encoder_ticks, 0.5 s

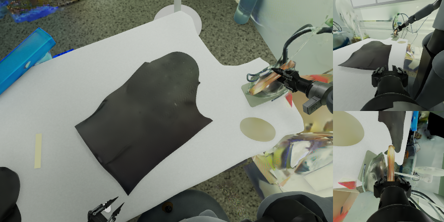R joints -124 22 64 81 -33 30 -1, 405 -635 127, 81 14 -57, 55 19 82, 32. L joints 8 0 93 -119 -37 -21 11, 236 142 102, 30 -81 -50, -94 -35 0, 29. Camera 159 -12 1159, 28 -14 -95, -45 -89 0
639,2303,2781,2969,1671,2390,2042,32,2142,2049,3105,689,1627,1814,2169,29

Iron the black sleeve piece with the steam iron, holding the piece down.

636,2301,2785,2963,1678,2382,2038,19,2142,2049,3105,689,1627,1814,2169,30
